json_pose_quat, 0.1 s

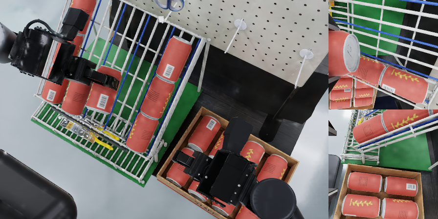R 370 -115 262, 18 43 -88, 9 -90 -42, 77. L 432 168 320, 38 -44 -82, 2 -88 48, 63. Camera 140 -177 1111, 35 21 -91, 51 -86 0
{"right": {"position": [0.370, -0.115, 0.262], "rotation": [0.220, -0.971, -0.024, -0.096], "gripper": 0.077}, "left": {"position": [0.432, 0.168, 0.320], "rotation": [0.240, 0.951, 0.060, 0.186], "gripper": 0.063}}

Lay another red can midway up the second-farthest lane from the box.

{"right": {"position": [0.361, -0.134, 0.215], "rotation": [0.127, -0.986, -0.009, -0.107], "gripper": 0.078}, "left": {"position": [0.442, 0.215, 0.325], "rotation": [0.131, 0.962, 0.044, 0.236], "gripper": 0.022}}
